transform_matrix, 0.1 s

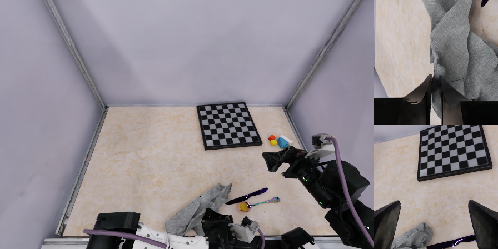R 246 -236 301, 95 18 -26, 9 -94 -33, 88. L 111 -20 118, 82 -23 -53, -58 -34 -74, 9. Camera -46 76 835, 62 -1 -78, 0 -100 1
right matrix: 0.307 0.089 0.948 0.246 -0.286 -0.941 0.181 -0.236 0.908 -0.326 -0.263 0.301; gripper: 0.088
left matrix: 0.014 -0.579 0.815 0.111 -0.913 -0.341 -0.226 -0.020 0.409 -0.741 -0.533 0.118; gripper: 0.009

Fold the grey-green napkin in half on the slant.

right matrix: 0.306 0.089 0.948 0.246 -0.286 -0.941 0.181 -0.236 0.908 -0.326 -0.263 0.301
left matrix: -0.034 -0.393 0.919 0.098 -0.938 -0.305 -0.165 -0.040 0.345 -0.868 -0.358 0.125; gripper: 0.000
